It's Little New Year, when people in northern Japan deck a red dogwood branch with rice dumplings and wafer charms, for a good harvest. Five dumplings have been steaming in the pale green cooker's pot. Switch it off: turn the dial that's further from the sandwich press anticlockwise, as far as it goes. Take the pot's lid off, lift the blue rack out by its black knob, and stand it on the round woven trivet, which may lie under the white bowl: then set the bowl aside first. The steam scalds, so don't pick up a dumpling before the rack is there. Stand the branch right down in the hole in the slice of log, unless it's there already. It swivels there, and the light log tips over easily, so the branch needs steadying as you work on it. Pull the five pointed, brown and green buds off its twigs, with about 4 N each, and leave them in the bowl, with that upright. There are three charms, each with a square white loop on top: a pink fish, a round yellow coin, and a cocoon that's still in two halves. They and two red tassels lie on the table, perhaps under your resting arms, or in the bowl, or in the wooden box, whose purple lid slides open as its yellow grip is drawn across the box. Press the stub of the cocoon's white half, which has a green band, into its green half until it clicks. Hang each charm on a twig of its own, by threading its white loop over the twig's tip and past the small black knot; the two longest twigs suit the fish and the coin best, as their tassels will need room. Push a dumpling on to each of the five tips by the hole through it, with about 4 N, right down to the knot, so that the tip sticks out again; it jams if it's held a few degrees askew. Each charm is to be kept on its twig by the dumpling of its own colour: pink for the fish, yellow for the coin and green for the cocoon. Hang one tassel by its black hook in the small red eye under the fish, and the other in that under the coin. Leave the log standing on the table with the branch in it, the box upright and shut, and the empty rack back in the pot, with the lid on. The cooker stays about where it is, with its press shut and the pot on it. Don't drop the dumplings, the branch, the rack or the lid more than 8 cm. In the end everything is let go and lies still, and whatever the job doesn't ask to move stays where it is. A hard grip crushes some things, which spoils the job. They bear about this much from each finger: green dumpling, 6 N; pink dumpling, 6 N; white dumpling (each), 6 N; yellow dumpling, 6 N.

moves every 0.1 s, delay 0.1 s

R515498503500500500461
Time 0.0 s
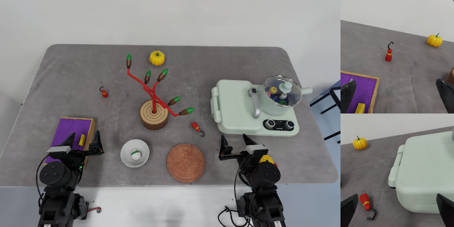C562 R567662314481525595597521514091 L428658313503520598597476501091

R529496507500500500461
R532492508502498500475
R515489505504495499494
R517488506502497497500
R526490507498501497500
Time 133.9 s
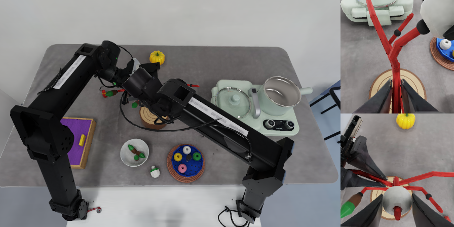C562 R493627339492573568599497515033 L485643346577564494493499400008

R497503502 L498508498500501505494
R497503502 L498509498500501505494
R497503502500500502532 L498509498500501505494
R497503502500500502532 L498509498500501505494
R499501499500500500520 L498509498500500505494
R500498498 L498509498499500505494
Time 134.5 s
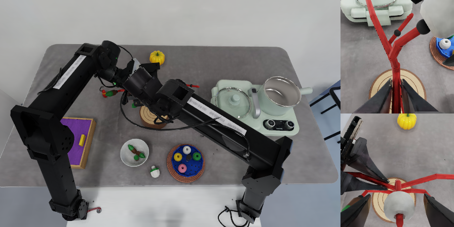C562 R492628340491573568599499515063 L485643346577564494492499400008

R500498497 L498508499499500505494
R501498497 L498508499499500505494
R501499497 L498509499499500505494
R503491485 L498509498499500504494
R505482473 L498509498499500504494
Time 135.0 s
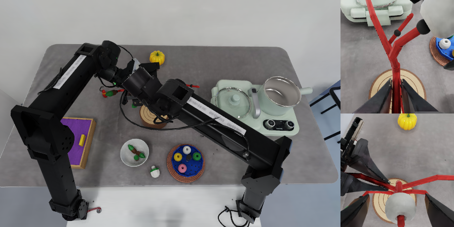C562 R492628341490573568599499515064 L485643346577564493492499400008

R514482467499499498500 L498509499499500505494
R523486470499500496500 L498509499499500505494
R532500478498500492500 L498509499499500505494
R536511483497498489500 L498509499499500504494
R538514487497498488500 L498509499499500504494
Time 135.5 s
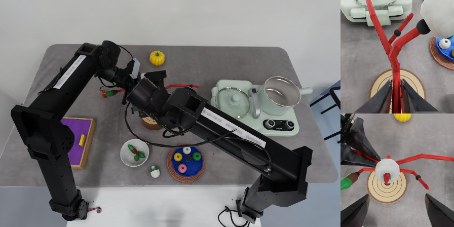C562 R500625329494575566598493517064 L485643346577564493492499400008

R527507492498498492500 L498509499500500505494
R526507492498497491500 L498509499500500505494
R531511490496496489500 L498509499499500504494
R535512489495496487500 L498509499499500504494
R535512488493495487500 L498509499500500505494
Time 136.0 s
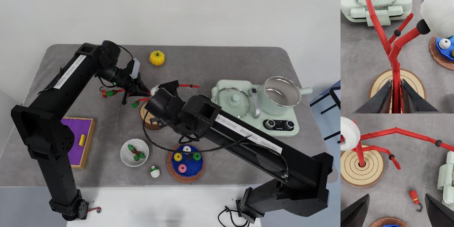C562 R512631326502578562596481521064 L485643346577564493492499400008

R536514486492495487500 L498509499500500505494
R532512487492495489500 L498509499499500504494
R532512487491494489500 L498509499499500504494
R534513487490493489500 L498509499500500505494
R530511488491494491500 L497509499500500505494
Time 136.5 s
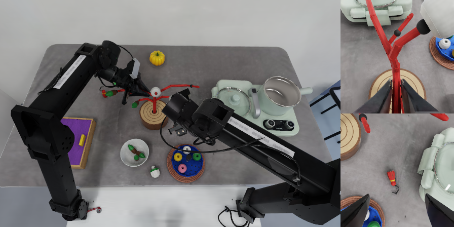C562 R528639321514584552588465532064 L485643346577564493492499400008

R529511488490493492500 L498509499499500504494
R532513487488493491500 L498509499499500504494
R530511487489493492500 L498509499500500505494
R529511486489492493500 L497509499500500505494
R532512486488491494500 L498509499499500504494
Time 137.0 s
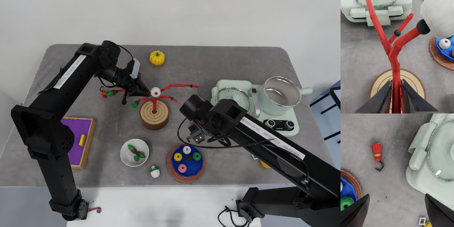C562 R542646317521589540580461545064 L485643346577564493492499400008

R530511487488492495500 L498509499499500504494
R529512486488492497500 L498509499500500505494
R531514485488491498500 L498509499500500505494
R530513486488491498500 L498509499499500504494
R529512487489490500500 L498508499500500504494
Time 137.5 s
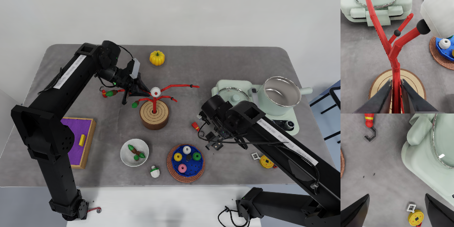C562 R557653313524594525572466560064 L485643346577564493492499400008

R530514487489489501500 L498508499500500505494
R531514486489489502500 L498509499500500505494
R518508490492492501500 L498509499499500505494
R518508490493492503500 L498509499499500505494
R524512487492491504500 L498509499499500504494
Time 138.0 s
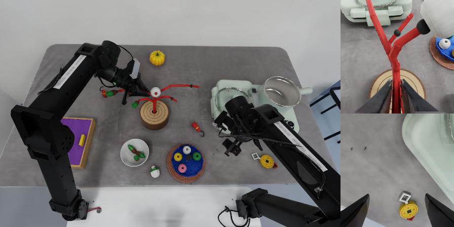C562 R570660309521597513565476572064 L485643346577564493492499400008

R530514485491490504500 L498509499499499504494
R517509490494491504500 L498509499500499505494
R517509491496492505500 L498509499500500505494
R523512489496492506500 L498508499499500505494
R529514487495491506500 L498508499499500505494
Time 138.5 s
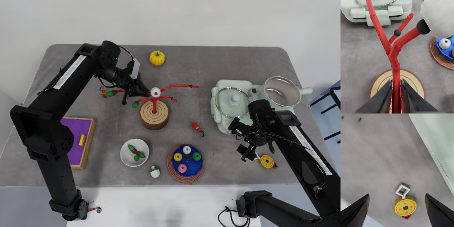C562 R583667305515599505559487579064 L485643346577564493492499400008

R516509491496492505500 L498508499499500504494
R515509491497492506500 L498509499499500504494
R521512489497492507500 L498509499499499505494
R525514488497492506500 L497509499499499505494
R515509492499493505500 L498509499500500504494
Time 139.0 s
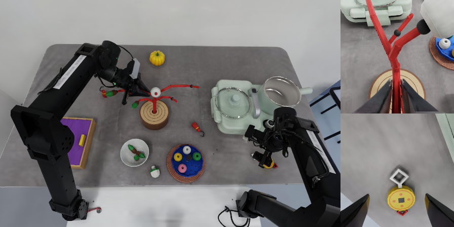C562 R595673301509600501554494584064 L485643346577564493492499400008

R511507494500494505500 L498509499499500504494
R510507494500495505500 L498508499499500505494
R509507493499495505500 L498509499499500505494
R506505495499496504500 L498508499499499505494
R504504496500497504500 L498509499499499504494
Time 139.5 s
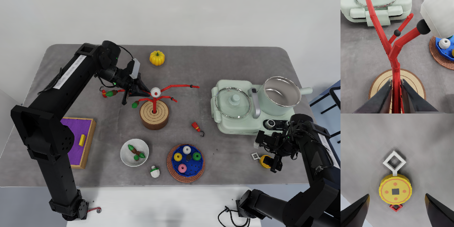C562 R605678299505600500549498587064 L485643346577564493492499400008

R502502496500498504500 L498509499499500504494
R500502496500498504500 L498508500499500505494
R499502497500498504500 L498508500499500505494
R500502497500498504500 L498509499499499504494
R500502497500498503500 L498509499500499504494
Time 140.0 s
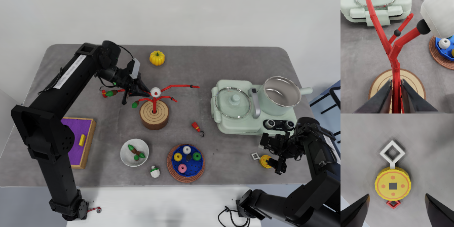C562 R609680297503600500547499588064 L485643346577564493492499400008

R497500497500498503500 L498508499500499504494
R495499498500498503500 L498508500499500505494
R493498498499499503500 L498508500499500505494
R493498498500499503500 L498508499499500505494
R493498498 L498508499499500504494
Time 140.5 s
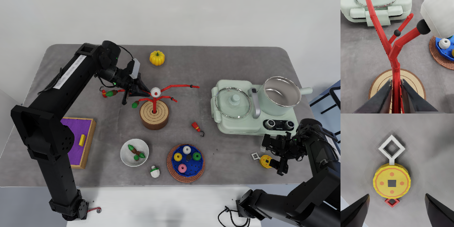C562 R610681297503600500546499589064 L485643346577564493492499400008

R493498498 L498509499499499504494
R493498499 L498509499499499505494
R493498499 L497509500500500505494
R494498498 L498508499499500504494
R495498498 L498508499499500505494
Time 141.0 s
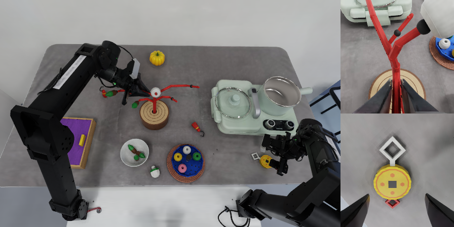C562 R610681297502600500545499589064 L485643346577564493492499400008

R495498498 L498508499499500505494
R495498499 L498509499499499505494
R495499499 L498509499499499504494
R495499499 L498509499500500504494
R495498499 L498509499499500505494
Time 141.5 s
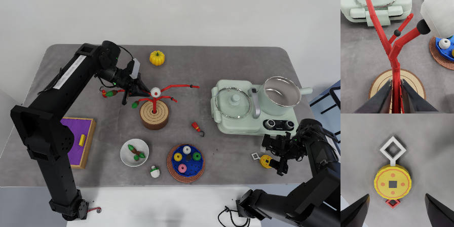C562 R610681297502600500545499589064 L485643346577564493492499400008

R495498499 L497508500499500505494
R495499499 L498508499499500505494
R495499499 L498509499499499504494
R495498499 L497509499499499504494
R495498499 L498509500500500504494
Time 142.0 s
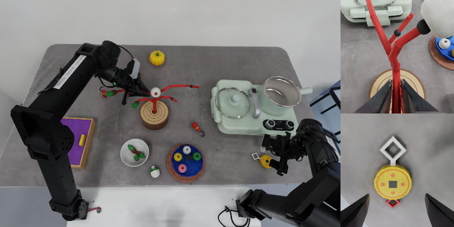C562 R610681297502600500545499589064 L485643346577564493492499400008

R495499499 L498509500500500505494
R495498499 L497509500499499505494
R495498499 L498508499499499505494
R495499499 L498509500499500505494
R495499499 L498509500499500505494
R495498499 L497509499500500504494
R495498499 L498509499500499504494
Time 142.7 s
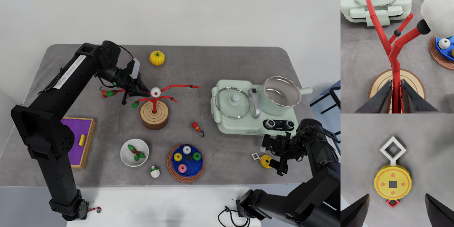C562 R610681297502600500545499589064 L485643346577564493492499400008

R495499499 L498509500499499505494
R495499499 L498508500499500505494
R495498499 L498509500499500505494
R495498499 L498509499499500505494
R495499499 L498509499499499505494
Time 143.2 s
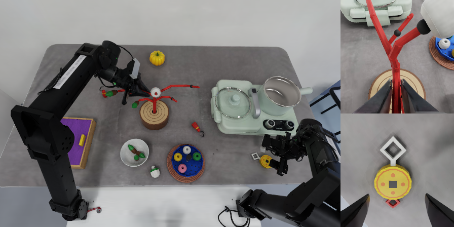C562 R610681297502600500545499589064 L485643346577564493492499400008

R496507497 L498509499499499505494
R497514496 L498509499500500505494
R498512497500501502500 L498509499500500505494
R498510499 L498509499500500505494
R498510500 L498509499499499505494
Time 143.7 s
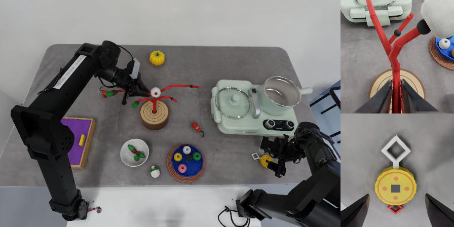C562 R610685296501600500546500589064 L485643346577564493492499400008

R497510499 L498509499499499505494
R497505500 L498509500500500505494
R496505500 L498509500500500505494
R496506500 L498508499500500505494
R496507499 L498508499499499505494
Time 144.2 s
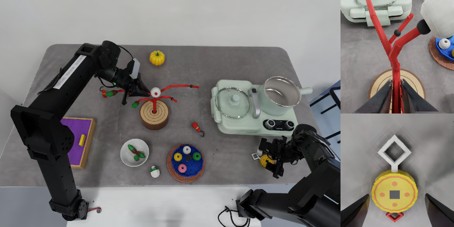C562 R610689296501600500546499589064 L485643346577564493492499400008

R496507500 L498509499499499505494
R496504500 L498509500500500505494
R496501500 L498508500500500505494
R496500500 L498508499500500505494
R495500499 L498509499499499505494
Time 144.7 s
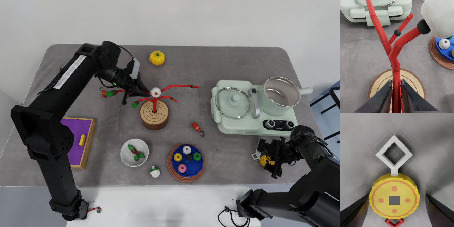C562 R610691296502600500546499589064 L485643346577564493492499400008

R495499499 L498509499499500505494
R495499499 L498509500500500505494
R496499499 L498509499500500505494
R496499499 L498509499499499505494
R495499499 L498509499499499505494
R495499499 L498509500500500505494
R495499499 L498508500500500505494
R496499500 L498508499500500505494
R495499499 L498509499499500505494
R496499499 L497509500499500505494
R496499499 L498509499499500505494
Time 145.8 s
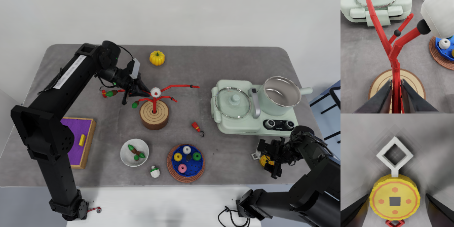C562 R610691296501600500546499589064 L485643346577564493492499400008

R496499499 L498509499500499505494
R497499500 L497509499500499504494
R498499500 L498509500500500504494
L498509500499500505494
L498509500499500505494
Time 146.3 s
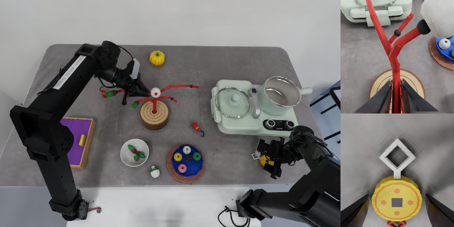C562 R609691296500600500546500589064 L485643346577564493492499400008

R499500500501500500492 L498508499499500505494
R499499500501500500492 L498508499499500505494
R500500500500500500484 L498509499499499505494
R500500500500500500484 L498509499500499504494
R500500500500500500484 L497509500500500504494
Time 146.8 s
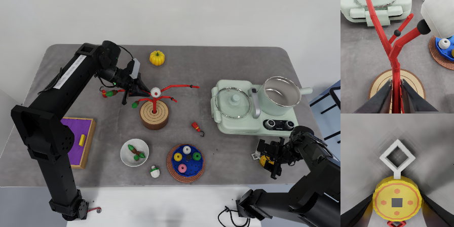C562 R609691296500600501546499589054 L485643346577564493492499400008

R500500500500500500492 L498509500499500505494
R500500500500500500492 L498509500499500505494
R500500500500500500492 L498509500499500505494
L498509500500499505494
L497509499500499505494
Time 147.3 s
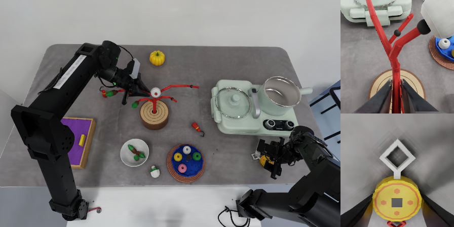C562 R609691296500600501546499589054 L485643346577564493492499400008

L497509499500499505494
L498509500499500505494
L498509500499500505494
L498509500499500505494
L497509499500500504494
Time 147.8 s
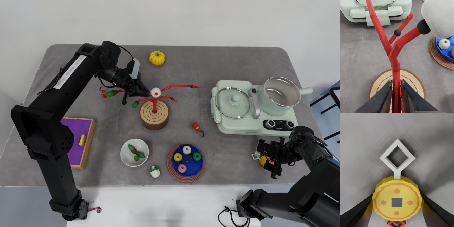C562 R609691296500600501546499589054 L485643346577564493492499400008

L498509499500500504494
R499485501 L498509500499499505494
R498470501 L498508500499499505493
R483463510505502501490 L498508500499500505494
R467467516509505502490 L498509500499500505494
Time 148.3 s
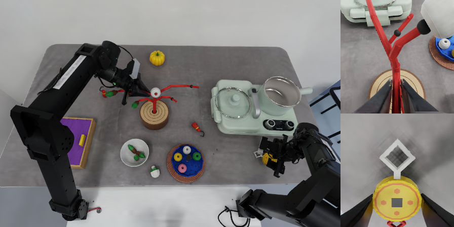C562 R608684297501600503546497589054 L485643346577564493492499400008

R458470522514508504490 L497509499500500505494
R458471525517510505490 L498509499500499504493
R461473525518510508490 L498509500500499505494
R463475524517510510490 L498509500499500505493
R466477523517508511490 L498509500499500505493
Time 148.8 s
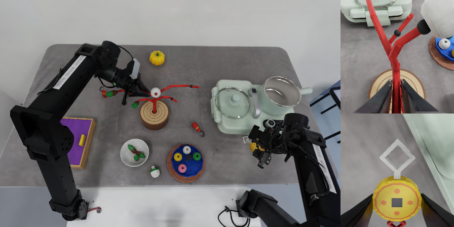C562 R592671306497597524553482583054 L485643346577564493492499400008

R467476524517507512490 L497509500500500505493
R468476524516506514490 L498509499500499505493
R468476524516505516490 L498509500500499505493
R468476523515503518490 L498509500499500505493
R469475524514502518490 L497509500499500505493
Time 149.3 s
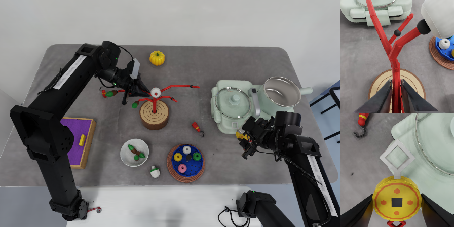C562 R576660315481586547564474573054 L485643346577564493492499400008

R468474524512500519490 L498509499500500505493
R468473524511499520490 L498509499500499505493
R466472525510497520490 L497509500500499505493
R465470526509496520490 L498509500500500505493
R462467527507495520490 L498509500499500505493
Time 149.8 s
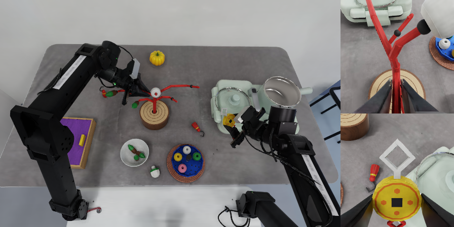C562 R559650325454567559569485571054 L485643346577564493492499400008

R460464528506495521490 L497509500499500505494
R467471524505496516490 L497509500500500505493
R476479519504497511490 L498509499500499505493
R484486514503498508490 L498509500500499505493
R490489510503499505490 L497509500499500505493
